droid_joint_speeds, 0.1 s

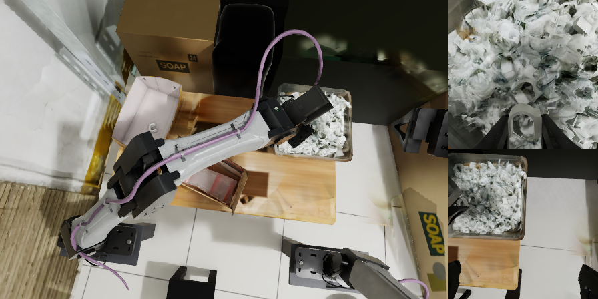R joints -12 76 90 -78 -6 -12, 281 -351 311, 45 2 -89, 3 -100 -1, 90. L joints -55 142 124 -39 -4 -8, 355 -185 94, 37 -40 -84, -73 -68 1, 24. Camera 102 -14 701, 26 3 -97, 11 -99 0

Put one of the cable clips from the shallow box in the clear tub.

[0.00, 0.00, 0.00, 0.00, 0.00, 0.00, 0.00, 0.00, 0.00, 0.00, 0.01, 0.00, 0.01, 0.58]
